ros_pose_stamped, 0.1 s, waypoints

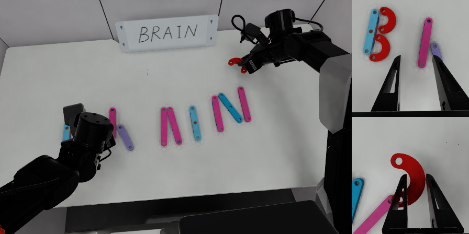R 520 -222 74, 42 42 -80, 70 -72 -1, 23. L 293 251 127, 71 12 -69, 16 -99 -1, 40. Camera 61 52 712, 40 -4 -91, -10 -99 0
right_pose: {position: {x: 0.5198, y: -0.2216, z: 0.0737}, orientation: {x: -0.880, y: -0.355, z: -0.290, w: 0.123}}
right_gripper: {position: 0.0227}
left_pose: {position: {x: 0.2928, y: 0.2511, z: 0.1271}, orientation: {x: -0.918, y: -0.074, z: -0.389, w: 0.035}}
left_gripper: {position: 0.0403}

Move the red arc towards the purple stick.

right_pose: {position: {x: 0.4685, y: -0.1400, z: 0.0883}, orientation: {x: -0.872, y: -0.367, z: -0.299, w: 0.126}}
right_gripper: {position: 0.0089}
left_pose: {position: {x: 0.2848, y: 0.2688, z: 0.1284}, orientation: {x: -0.911, y: -0.078, z: -0.404, w: 0.029}}
left_gripper: {position: 0.0405}
